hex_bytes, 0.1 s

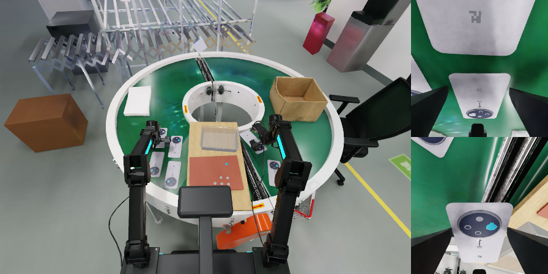R 308 799 622, -19 92 33, -88 -1 -48, 74. L -265 910 711, -1 87 49, -100 1 -2, 83. Camera 922, 2 76 64, 100 -2 0

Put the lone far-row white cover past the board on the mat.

7D58AC7DE7B78077614BF800800800800800800000
